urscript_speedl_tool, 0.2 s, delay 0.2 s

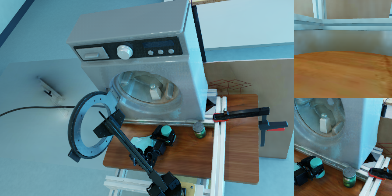R -205 878 514, 49 3 87, -87 1 49, 48. Camera 927, -25 76 60, 95 31 0

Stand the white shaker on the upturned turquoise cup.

speedl(in_tool([-0.051, -0.001, 0.002, -0.05, 0.05, -0.03]), a=5)
rq_move(0)
